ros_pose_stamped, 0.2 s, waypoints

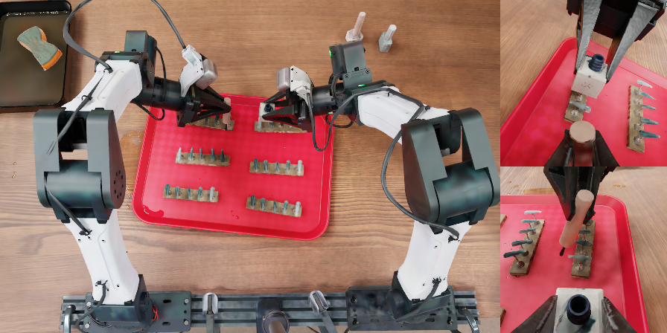R 384 -16 84, 6 91 -40, 99 -9 -6, 28. L 388 79 100, -4 -91 -42, -92 -13 36, 13. Camera 20 34 891, 29 -1 -96, -3 -100 0
right_pose: {position: {x: 0.3835, y: -0.0156, z: 0.0844}, orientation: {x: -0.629, y: -0.553, z: -0.386, w: 0.387}}
right_gripper: {position: 0.0275}
left_pose: {position: {x: 0.3879, y: 0.0795, z: 0.0997}, orientation: {x: 0.695, y: -0.478, z: 0.286, w: 0.455}}
left_gripper: {position: 0.0127}

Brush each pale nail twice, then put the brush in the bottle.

right_pose: {position: {x: 0.3834, y: -0.0157, z: 0.0843}, orientation: {x: -0.629, y: -0.553, z: -0.386, w: 0.387}}
right_gripper: {position: 0.0000}
left_pose: {position: {x: 0.3876, y: 0.0795, z: 0.1027}, orientation: {x: 0.694, y: -0.480, z: 0.289, w: 0.452}}
left_gripper: {position: 0.0000}
